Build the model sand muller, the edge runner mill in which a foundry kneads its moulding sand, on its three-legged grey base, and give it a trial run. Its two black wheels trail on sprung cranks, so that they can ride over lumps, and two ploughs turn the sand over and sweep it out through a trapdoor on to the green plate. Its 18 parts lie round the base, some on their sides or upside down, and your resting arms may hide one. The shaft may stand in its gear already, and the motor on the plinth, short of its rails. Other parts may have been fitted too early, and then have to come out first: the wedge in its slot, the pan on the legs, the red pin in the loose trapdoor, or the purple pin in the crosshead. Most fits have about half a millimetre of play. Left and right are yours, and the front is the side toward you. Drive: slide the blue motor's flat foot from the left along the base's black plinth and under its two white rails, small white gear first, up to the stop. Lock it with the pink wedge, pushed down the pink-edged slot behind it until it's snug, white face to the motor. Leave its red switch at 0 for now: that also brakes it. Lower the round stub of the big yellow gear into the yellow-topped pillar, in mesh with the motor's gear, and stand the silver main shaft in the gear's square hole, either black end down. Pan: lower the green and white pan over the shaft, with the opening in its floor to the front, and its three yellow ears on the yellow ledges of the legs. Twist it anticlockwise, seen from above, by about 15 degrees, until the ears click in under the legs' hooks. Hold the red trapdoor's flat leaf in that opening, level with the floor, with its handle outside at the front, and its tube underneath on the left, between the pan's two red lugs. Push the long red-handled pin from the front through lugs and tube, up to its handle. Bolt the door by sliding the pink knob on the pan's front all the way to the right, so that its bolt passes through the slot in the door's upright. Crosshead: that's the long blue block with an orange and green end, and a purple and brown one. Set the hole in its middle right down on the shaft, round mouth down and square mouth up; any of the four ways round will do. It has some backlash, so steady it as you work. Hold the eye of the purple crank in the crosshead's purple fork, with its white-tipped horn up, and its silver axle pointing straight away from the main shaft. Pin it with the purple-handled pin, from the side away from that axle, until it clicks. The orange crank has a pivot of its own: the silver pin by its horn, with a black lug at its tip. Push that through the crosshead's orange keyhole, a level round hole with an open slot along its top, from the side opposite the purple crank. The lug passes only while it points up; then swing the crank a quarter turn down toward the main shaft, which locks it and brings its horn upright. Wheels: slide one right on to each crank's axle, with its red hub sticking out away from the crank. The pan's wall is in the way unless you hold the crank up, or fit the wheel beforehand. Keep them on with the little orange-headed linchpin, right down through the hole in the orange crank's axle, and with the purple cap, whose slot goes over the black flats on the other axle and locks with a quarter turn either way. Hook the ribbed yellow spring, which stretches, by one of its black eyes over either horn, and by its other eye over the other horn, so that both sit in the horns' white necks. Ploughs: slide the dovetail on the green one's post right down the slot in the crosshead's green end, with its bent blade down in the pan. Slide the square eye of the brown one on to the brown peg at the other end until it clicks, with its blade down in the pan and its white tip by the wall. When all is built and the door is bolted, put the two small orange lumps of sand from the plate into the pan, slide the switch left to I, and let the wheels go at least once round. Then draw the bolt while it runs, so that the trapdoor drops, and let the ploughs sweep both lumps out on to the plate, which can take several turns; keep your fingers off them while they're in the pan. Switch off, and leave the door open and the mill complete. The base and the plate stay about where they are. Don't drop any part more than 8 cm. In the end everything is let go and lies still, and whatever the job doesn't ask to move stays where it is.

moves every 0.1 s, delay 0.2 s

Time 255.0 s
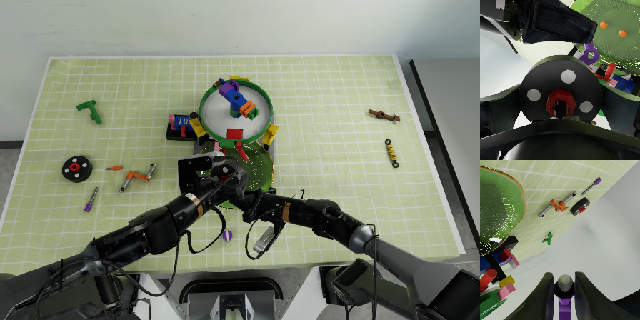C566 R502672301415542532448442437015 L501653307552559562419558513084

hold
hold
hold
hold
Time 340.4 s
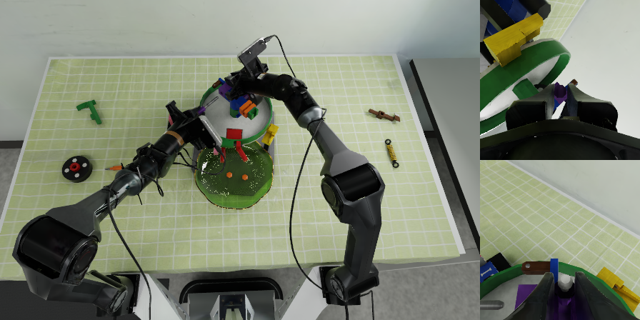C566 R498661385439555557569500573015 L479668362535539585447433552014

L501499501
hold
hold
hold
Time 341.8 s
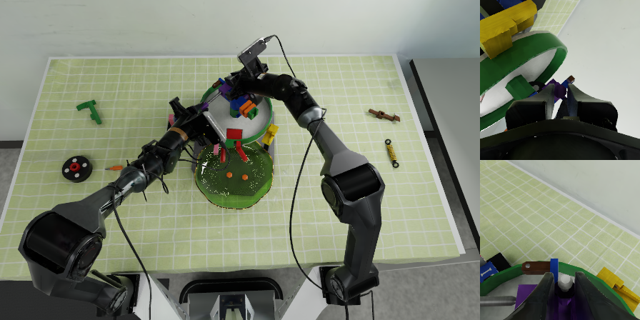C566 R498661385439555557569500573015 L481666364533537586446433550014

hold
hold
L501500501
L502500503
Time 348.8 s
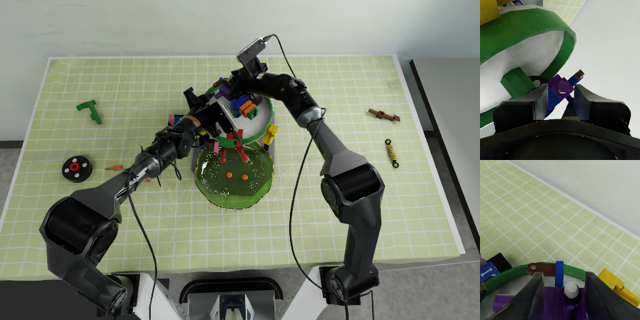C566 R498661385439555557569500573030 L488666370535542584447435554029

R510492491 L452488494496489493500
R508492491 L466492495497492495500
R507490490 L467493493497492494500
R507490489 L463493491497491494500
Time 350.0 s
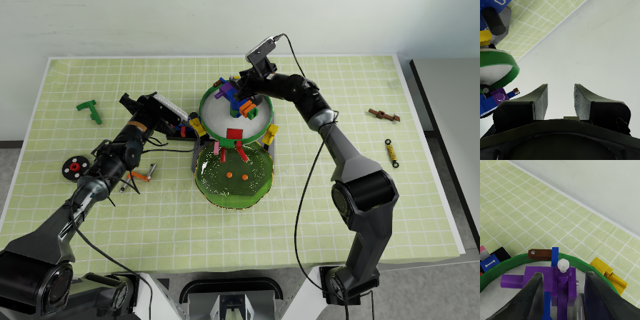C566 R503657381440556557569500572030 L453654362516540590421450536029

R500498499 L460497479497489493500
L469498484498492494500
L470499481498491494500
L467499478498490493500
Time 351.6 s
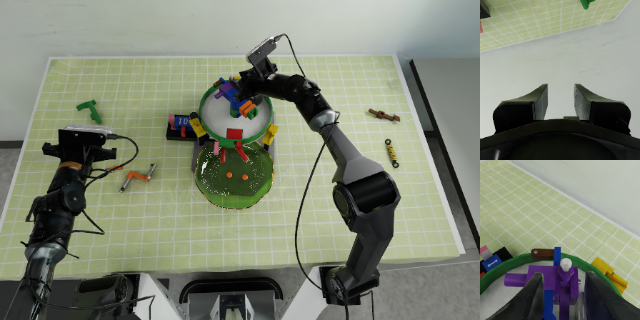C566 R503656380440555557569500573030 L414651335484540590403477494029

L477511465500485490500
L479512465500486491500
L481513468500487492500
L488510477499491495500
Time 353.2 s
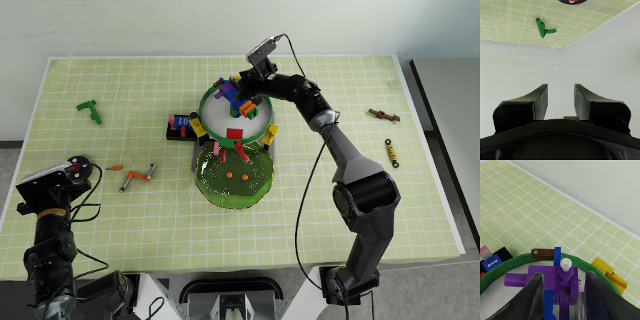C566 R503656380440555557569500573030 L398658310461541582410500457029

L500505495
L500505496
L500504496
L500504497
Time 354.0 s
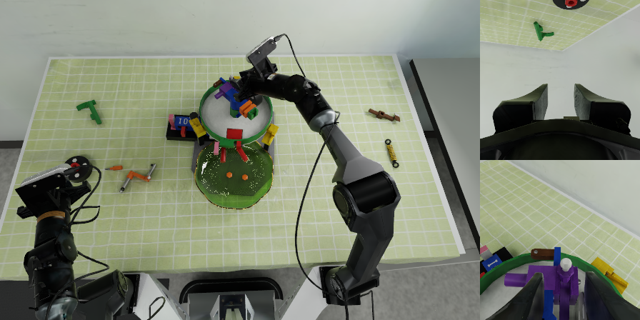C566 R503656380440555557569500573030 L398659309460542581410500456029

hold
R490485496503498501500
R481470492506496502500
R469477487505495501500
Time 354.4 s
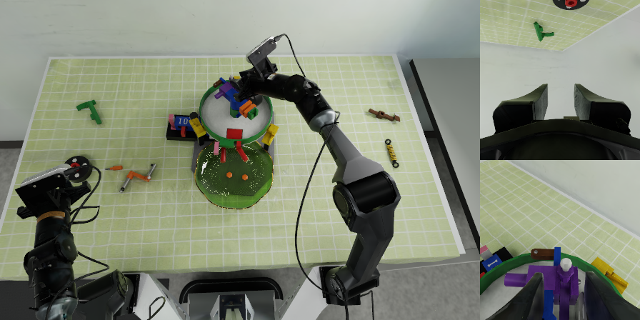C566 R503656380440555557569500573030 L398659309460543581410500456029

R461489483503494500500
R458503482500495500500
R460511484499496499511
R462515486499497499511
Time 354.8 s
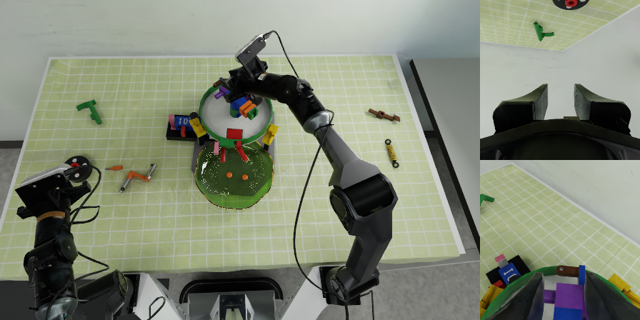C566 R494652376436553555564498577030 L398659309460543581410500456029

R463518487499497499505
R464518486499497499500
R464519484499497499500
R465520483499496499500
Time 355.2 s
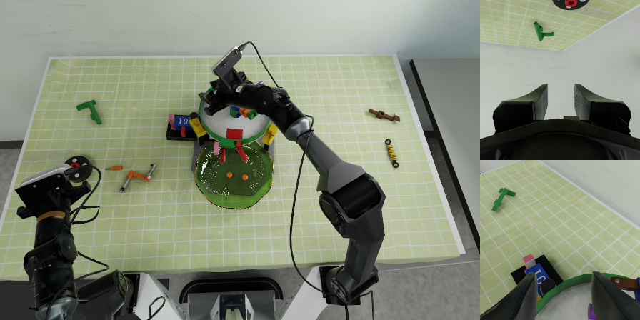C566 R482657369433555550559498581040 L398659309460543581410500456029

R466521481499496499500
R466523480499496498500
R466524479499497498500
R468524478499497498500
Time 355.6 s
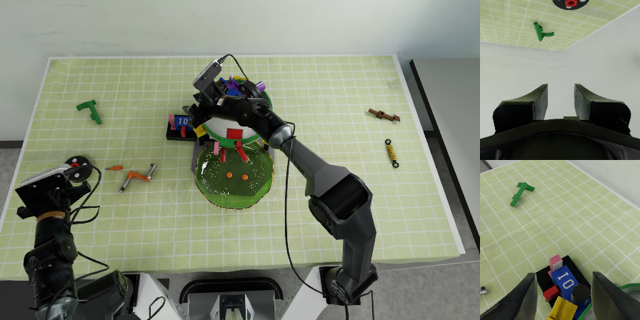C566 R471662362431557545555499584040 L398659309460543581410500456029

R469524477499497498500
R469524476499496498500
R470524475499496498500
R470525474499496498500
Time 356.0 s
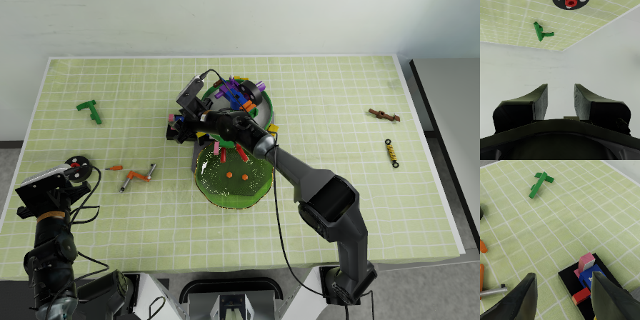C566 R461669353431560541551500586040 L398659309460543581410500456029

R471525473499496498500
R473526472499496498500
R474526471499496498500
R475526471500496498500
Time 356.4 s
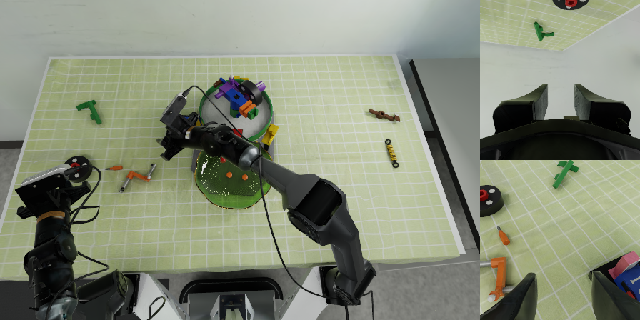C566 R452677344430562536546500589040 L398659309460543581410500456029

R477528471499496498500
R479529471499496497500
R481529473499497497500
R486522481
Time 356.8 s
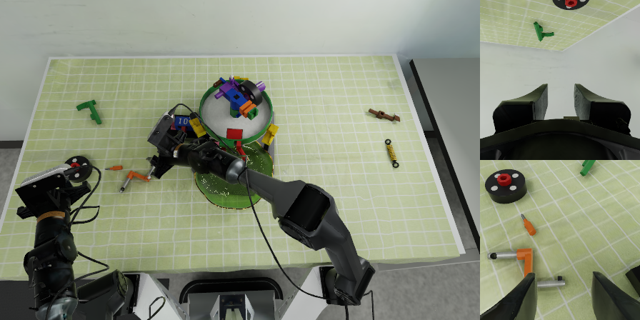C566 R445685334430565531541500591040 L398659309460543581410500456029

R492521487499499498500
R496520491499499498500
R499520493499499497500
R499519493
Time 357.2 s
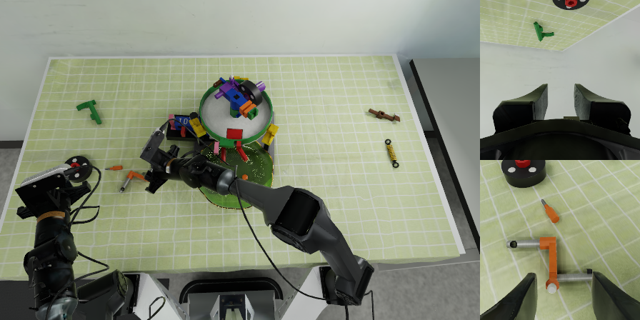C566 R441692326432568528539501592040 L398659309460543581410500456029

R498516494500499498500
R498513495
R497512494500499499500
R498511495
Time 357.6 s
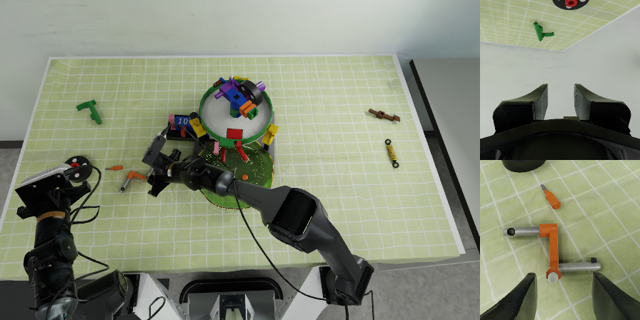C566 R442697325434570527539502592040 L398659309460543581410500456029

R498512495500499498500
R498511495
R497508496
R498506497
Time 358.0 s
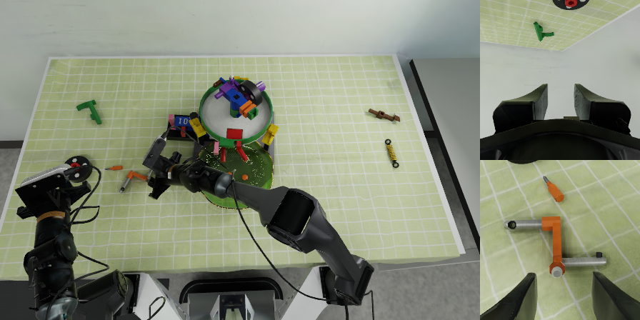C566 R442700324435571526538501593040 L398659309460543581410500456029

R498504498
R498504498
R498504498
R498504498
R498503499
R499502499
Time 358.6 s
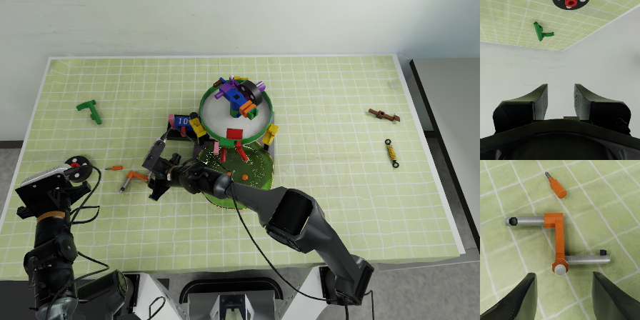C566 R442701323435572525538501593040 L398659309460543581410500456029

hold
hold
hold
hold
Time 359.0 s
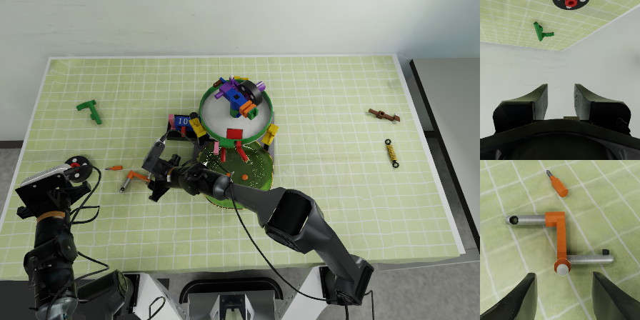C566 R441702323435572526537501593040 L398659309460543581410500456029

R496504501
R492508502
R490509504
R489506504
R490503504
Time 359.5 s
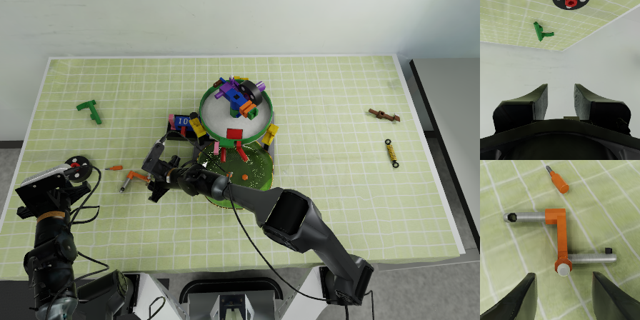C566 R441704323436572525538501593040 L398659309460543581410500456029

R492499504
R493499503
R493500503
R493501503
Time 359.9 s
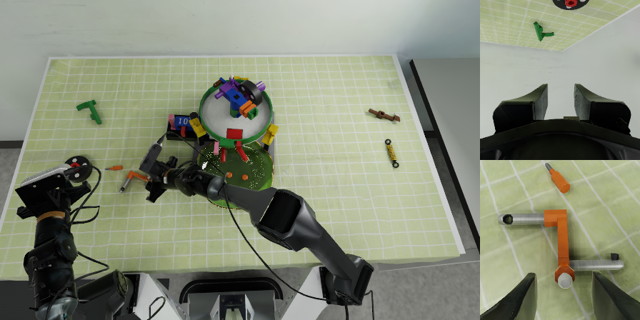C566 R438707324436572526538501593040 L398659309460543581410500456029

R492502503
R494500502
R496498501
R498497500
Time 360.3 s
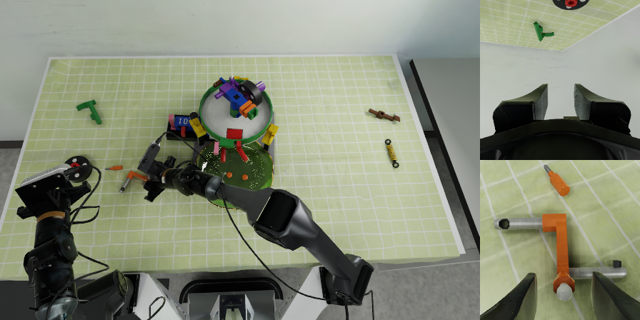C566 R436709325435572526538501593040 L398659309460543581410500456029

R499497500
R499497500
R499498500
hold
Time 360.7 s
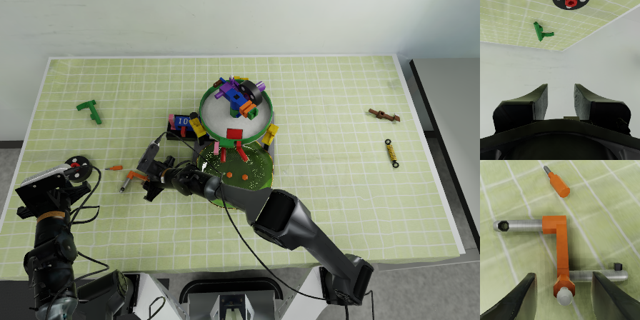C566 R436709325435572526538501593040 L398659309460543581410500456029

hold
hold
hold
R500500500499500500460
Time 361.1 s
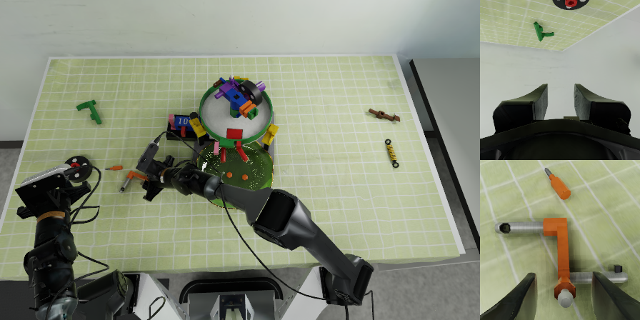C566 R436708325435572526538501593040 L398659309460543581410500456029

R500500500500500500460
R500500500500500500475
R500500500500500500486
R500500500500500500486
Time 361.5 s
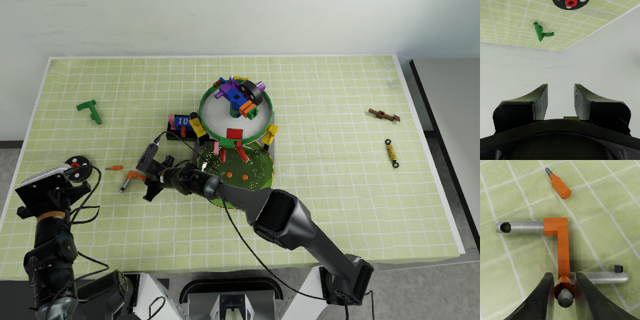C566 R436708325435572525537501593015 L398659309460543581410500456029

R500500500500500500486
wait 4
R500492500 L494508511492500498500
R500484500 L488515522484500496500
R500478500 L484522528479501494540
R500472500 L482528529477501493540
R499473501 L487523521483501495540
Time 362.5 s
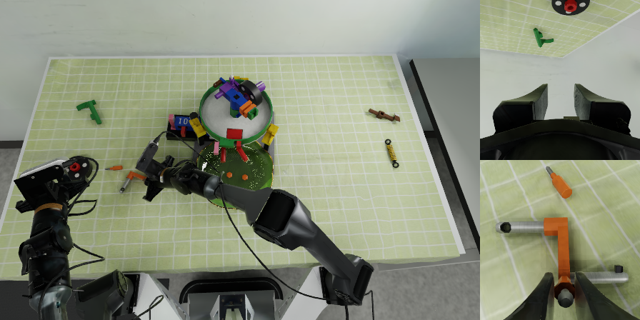C566 R436708325436573525537501593015 L396661313462551577410499456036

R499479502 L488525519484501495538
R499485502 L486529520483501494525
R499489501 L487526518485501495509
R499490501 L487530517484502494500
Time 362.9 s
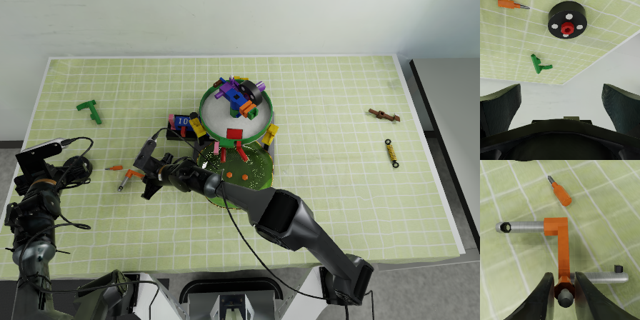C566 R436703325436573524537502593015 L391670320467569565410496458097

R499489501 L487534518483502493500
R499491502 L488533516484502494500
R499494501 L489536514484502493500
R499497501 L489539513484501493500
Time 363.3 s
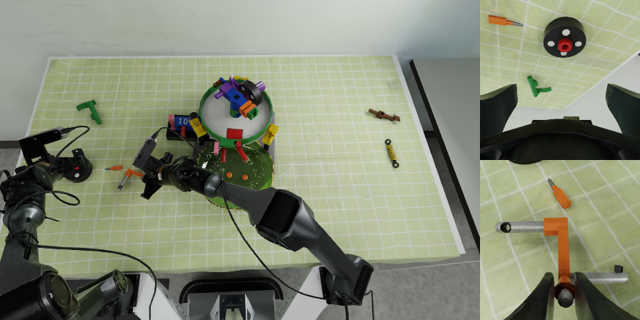C566 R436702325436573525537501593015 L386679326473581552409496460101

L489539512485502493500
L493527507490501495500
L495523504491502496500
L496522504492501496500
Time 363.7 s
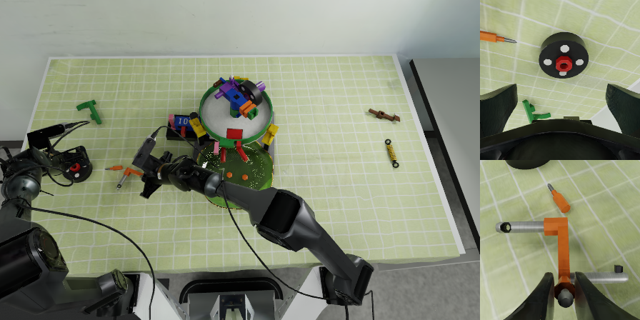C566 R436701325435572525537501593015 L382691330481590538408497462101

L496522504492501496500
L497521502493501496500
L497517501494501497500
L498514501495500497500
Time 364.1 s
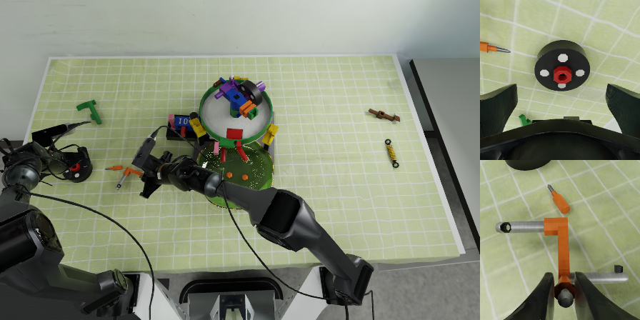C566 R435700325435572525537501593015 L381697331485594531407497463101

L498513502495500498500
L498512501496500498500
L499512501496500498500
L498512500495501498500
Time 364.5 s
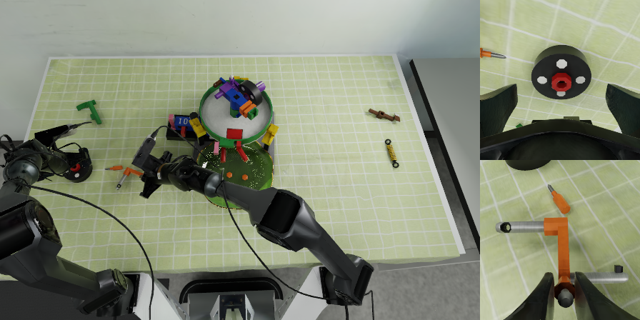C566 R435700325435572525537501593015 L380701332487595527407498463101

L499509500496501498500
L499506499497501499500
L500504499
L500504499
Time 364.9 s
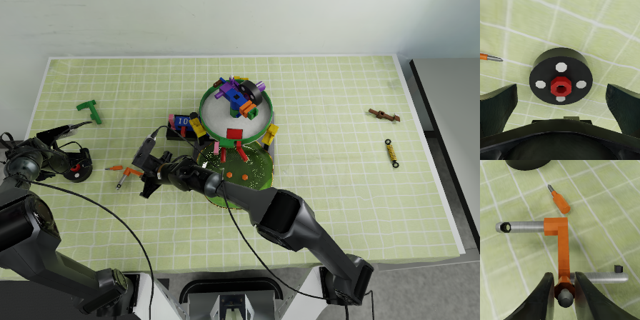C566 R435700325435572525537501593015 L380704332489596525407499464101

L500504499
L500504499
L500503499
hold
hold
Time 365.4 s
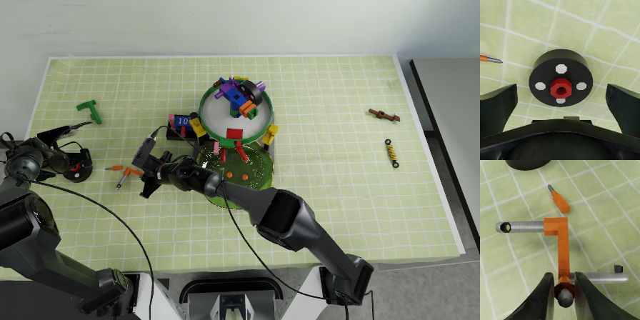C566 R435700325435572525537501593015 L380704332490597524407499464101

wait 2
L499505502
L499511504
L499509504
L498509505
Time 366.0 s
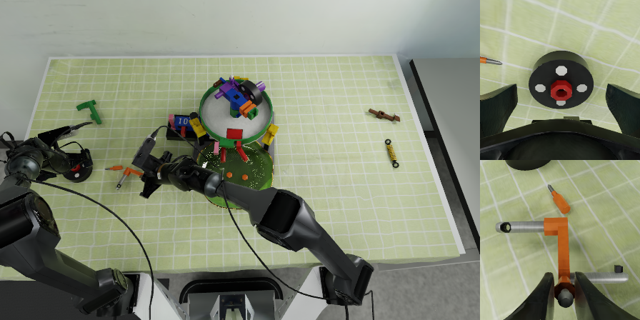C566 R435700325435572525537501593015 L380706332490597523407499464101

L497509506
L497509506
L498506505
L499506504
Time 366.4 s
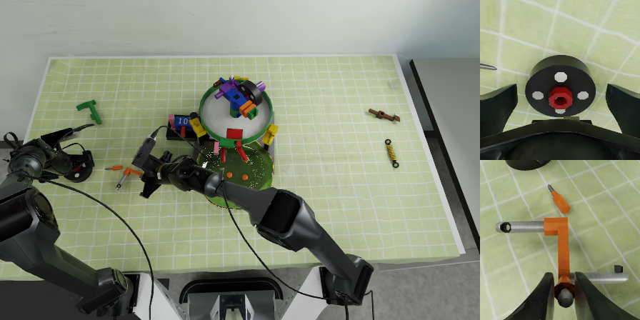C566 R435700325435572525537501593015 L379709332491597522407499464101

L499506504
L499508505
L499509504
L500506504
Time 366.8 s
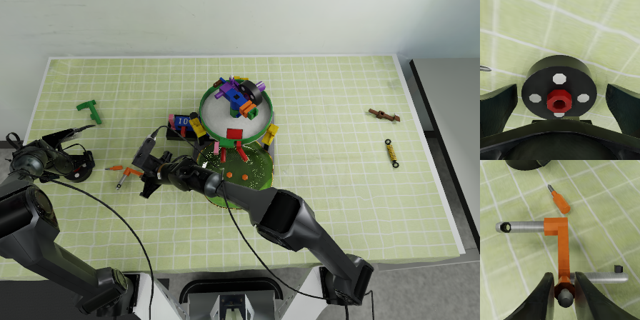C566 R435700325435572525537501593015 L379711333490597522407499464101

L500503503
L501501503
L501500503
L501500502
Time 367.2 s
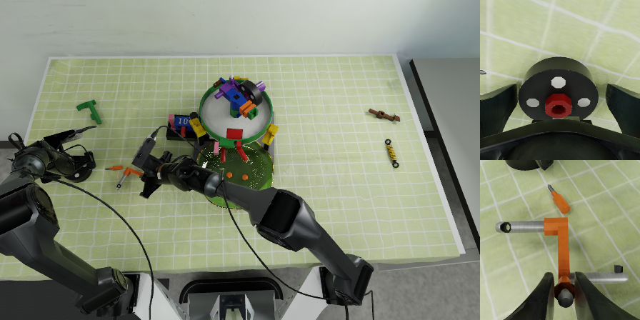C566 R435700325435572525537501593015 L378713333490597522407499464101

L501501502
L501501502
L502501501
L502501499
L502501499
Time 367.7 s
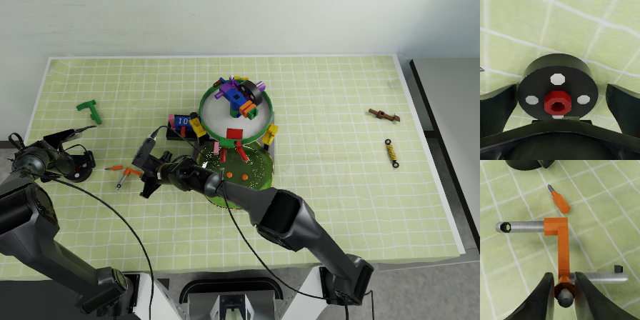C566 R435700325435572525537501593015 L378713334489597523407498464101

hold
hold
L500500500500500500460
L500500500500500500460
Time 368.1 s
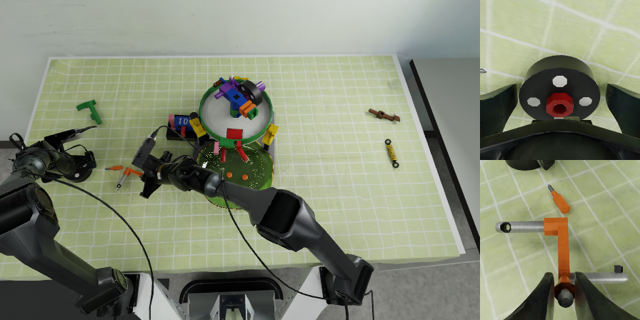C566 R435700325435572525537501593015 L378713334490597523407499464101

L500500500500500500460
L500500500500500500460
L500500500500500500460
L500500500500500500460
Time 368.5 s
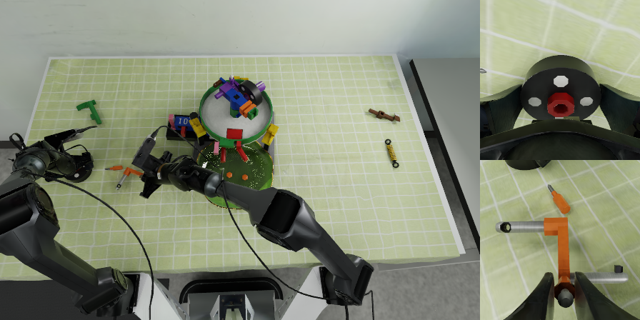C566 R435700325435572525537501593015 L378713334490597523407499464084

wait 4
R505486500498502501490 L500495500
R510472500497504502490 L499489499
R513462499496505502490 L499485499
R521461499495508503490 L499481499
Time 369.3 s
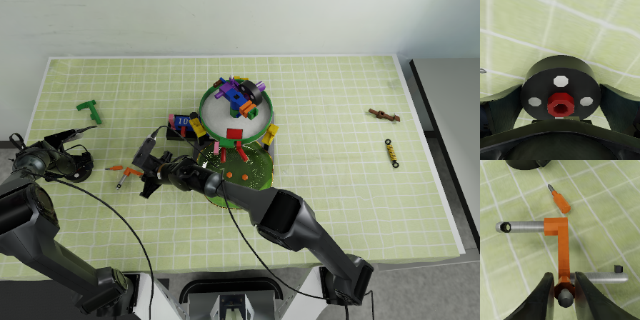C566 R436699325435572525538502593015 L378713334490597523407499464084

R530467500493510503490 L498477500
R535473501491512503490 L496474502
R539477500490513503490 L495478503502499502490
R540478498490514503490 L495483503502499502490
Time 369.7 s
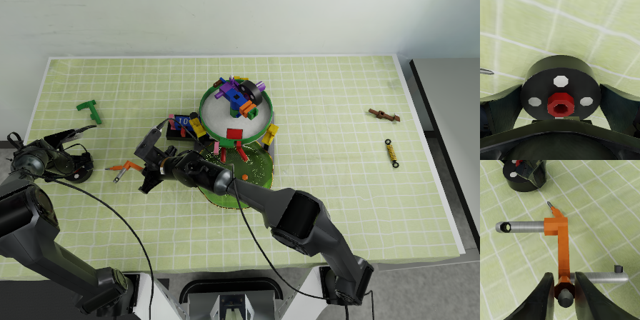C566 R441685324434571526545509589015 L380711333492597521407500464084

R538480497491513504490 L494486503502499502490
R539482495491513504490 L495487503
R541484494491513504490 L495488503
R538486494491513504490 L495488503
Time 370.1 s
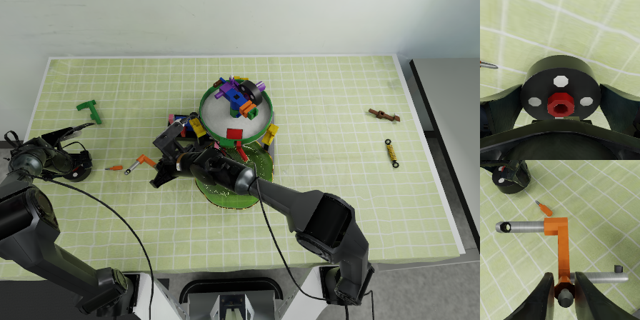C566 R453677323436571529557519580015 L380709333492597521407500464084

R539488493491513505490 L495490502
R541489491490514505490 L497494501
R539491491491513505490 L498497500
R538492489491514506490
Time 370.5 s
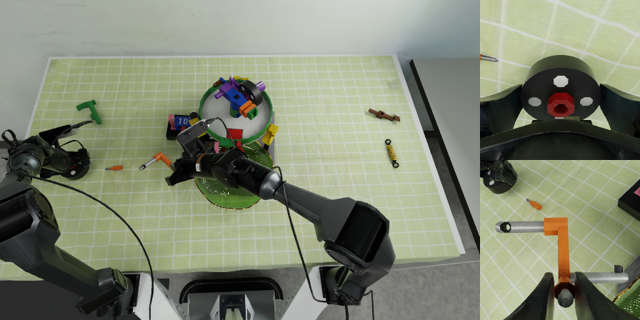C566 R466671321437571531566529569015 L379706334490597523407499464084

R540495488491514506490
R537496489492513505490
R538497488492513506490
R539499486491514506490
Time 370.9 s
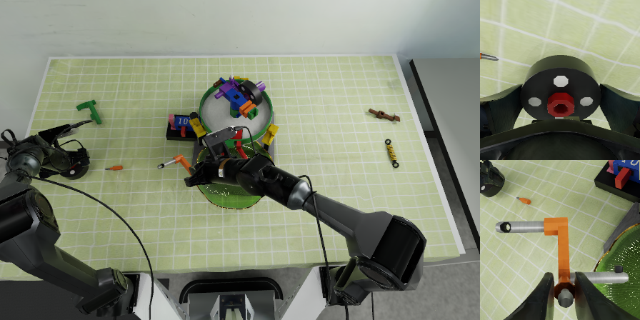C566 R479668317438572533574538556015 L379706334490597523407499464084

R537501487492513506490
R536503486492514506490
R536505485492514506490
R534506486493513506490
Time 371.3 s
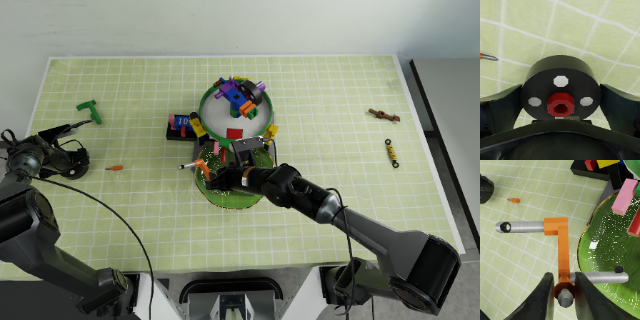C566 R491667312439572535579546541015 L379706334490597523407499464084

R524505491495509504490
R519505493496507503490
R517505493496507503490
R517506493496507503490
